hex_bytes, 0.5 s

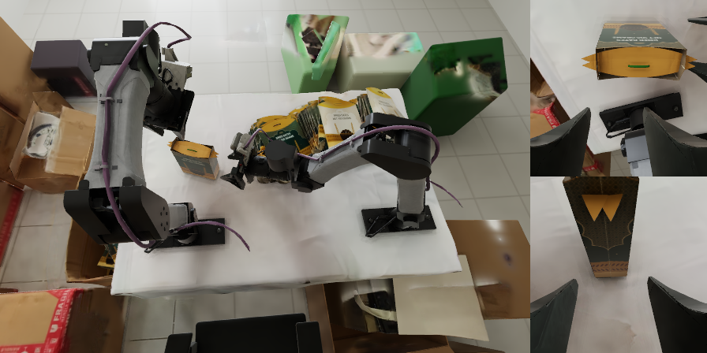R -85 706 347, -94 22 25, 26 0 97, 67. L -205 553 363, 7 97 25, 97 -1 -24, 50. Camera 776, 3 91 41, 100 -4 0

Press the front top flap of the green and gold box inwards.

8E98006B97FF81180038D8068027F77FB8118046CC
